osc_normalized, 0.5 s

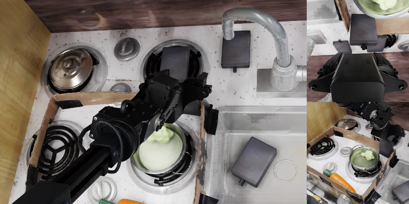R 330 -44 105, 67 -10 -74, 14 99 -1, 52. Camera 9 -191 705, 41 28 -87, 9 -96 -26

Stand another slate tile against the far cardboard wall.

[0.251, -0.211, -0.176, -0.002, 0.134, 0.085, -1.00]
